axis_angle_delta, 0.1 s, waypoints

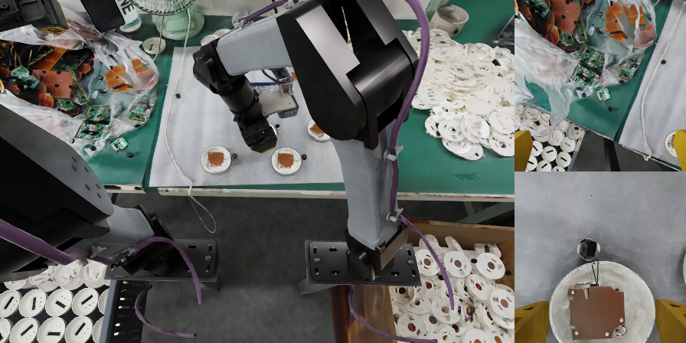R 291 4 231, 11 -32 -94, -94 -34 1, 65. L 237 343 523, 44 18 -88, 40 -92 1, 93. Camera -85 9 768, 45 1 -89, 2 -100 0

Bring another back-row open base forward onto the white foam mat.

right position: -0.8 0.3 2.0; rotation: -0.56 0.76 -0.32 0.3; gripper: 5.1
left rotation: 0.10 0.07 -0.99 0.6
